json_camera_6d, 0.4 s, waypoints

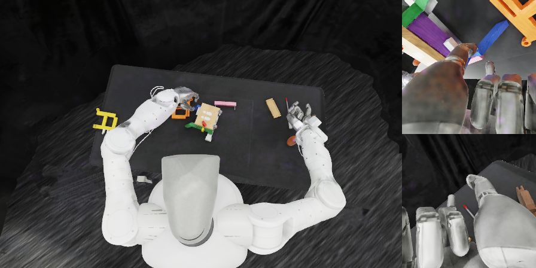R 507 -148 1248, 41 -87 26, 87 30 -39, 36, tips -47 -73 199, -45 -119 200, -24 -78 98, -3 -82 92, 18 -87 80. L -36 -155 1313, 34 34 88, 25 -93 27, 32, tips -46 73 197, -45 112 197, -25 75 101, -5 78 96, 15 80 86. Camera 1288, -1 -30 -96
{"right": {"position": [0.507, -0.148, 1.248], "rotation": [-0.264, -0.383, -0.885, 0.873, 0.297, -0.388], "gripper": 0.036, "thumb": [-0.047, -0.073, 0.199], "index": [-0.045, -0.119, 0.200], "middle": [-0.024, -0.078, 0.098], "ring": [-0.003, -0.082, 0.092], "little": [0.018, -0.087, 0.080]}, "left": {"position": [-0.036, -0.155, 1.313], "rotation": [-0.907, -0.130, 0.400, 0.251, -0.930, 0.268], "gripper": 0.032, "thumb": [-0.046, 0.073, 0.197], "index": [-0.045, 0.112, 0.197], "middle": [-0.025, 0.075, 0.101], "ring": [-0.005, 0.078, 0.096], "little": [0.015, 0.080, 0.086]}}

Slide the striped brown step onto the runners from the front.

{"right": {"position": [0.578, -0.075, 1.263], "rotation": [0.084, -0.432, -0.898, 0.835, 0.523, -0.173], "gripper": 0.036, "thumb": [-0.047, -0.073, 0.199], "index": [-0.045, -0.120, 0.200], "middle": [-0.024, -0.078, 0.098], "ring": [-0.003, -0.082, 0.092], "little": [0.018, -0.087, 0.080]}, "left": {"position": [-0.036, -0.155, 1.313], "rotation": [-0.907, -0.129, 0.400, 0.251, -0.930, 0.269], "gripper": 0.034, "thumb": [-0.045, 0.073, 0.197], "index": [-0.045, 0.112, 0.197], "middle": [-0.025, 0.075, 0.101], "ring": [-0.005, 0.078, 0.096], "little": [0.015, 0.081, 0.086]}}
